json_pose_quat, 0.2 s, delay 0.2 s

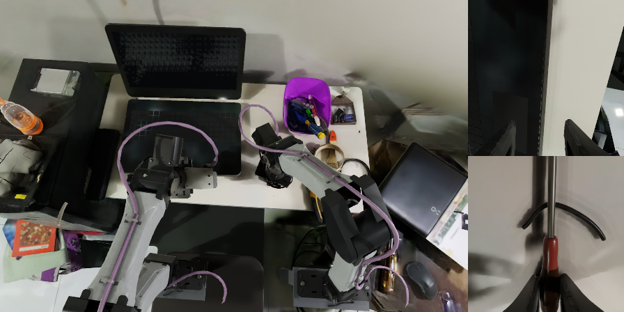R 296 -53 124, -1 -1 -100, -33 -95 1, 14. L 261 195 236, 34 -11 -93, -94 -10 -33, 35. Camera 56 58 1003, 33 1 -94, 6 -100 1
{"right": {"position": [0.296, -0.053, 0.124], "rotation": [0.005, 0.986, -0.165, -0.004], "gripper": 0.014}, "left": {"position": [0.261, 0.195, 0.236], "rotation": [0.078, -0.723, 0.666, -0.164], "gripper": 0.035}}

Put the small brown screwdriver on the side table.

{"right": {"position": [0.298, -0.052, 0.154], "rotation": [0.004, 0.986, -0.168, -0.005], "gripper": 0.009}, "left": {"position": [0.260, 0.195, 0.236], "gripper": 0.036}}
